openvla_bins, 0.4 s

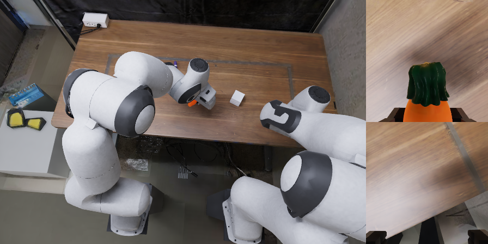R 422 11 941, -1 35 94, 87 47 -17, 78. L 56 -110 1058, -1 35 94, 79 58 -21, 33. Camera 1046, 1 -36 -93

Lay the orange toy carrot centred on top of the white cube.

129 129 127 128 128 128 255 128 128 128 128 128 128 0
